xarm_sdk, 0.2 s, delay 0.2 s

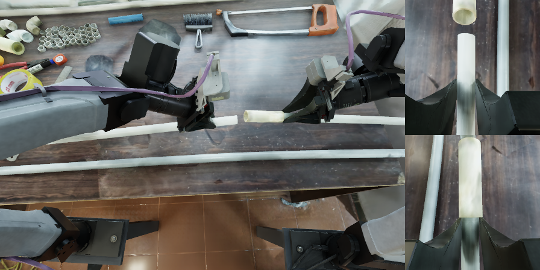R 294 -186 91, -10 90 -42, 99 11 -1, 21. L 271 -7 99, 8 -83 -55, -99 -12 4, 21. Camera 59 -8 540, 37 5 -93, 5 -100 -3
right.set_servo_cartesian([294.0, -186.1, 90.8, -179.1, -65.1, 95.5])
right.set_gripper_position(205)
left.set_servo_cartesian([270.8, -7.3, 98.9, 176.0, -56.2, -80.0])
left.set_gripper_position(206)

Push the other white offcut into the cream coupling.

right.set_servo_cartesian([294.1, -185.9, 91.1, -179.1, -65.2, 95.5])
right.set_gripper_position(0)
left.set_servo_cartesian([273.1, -16.8, 112.7, 178.6, -58.2, -83.1])
left.set_gripper_position(0)
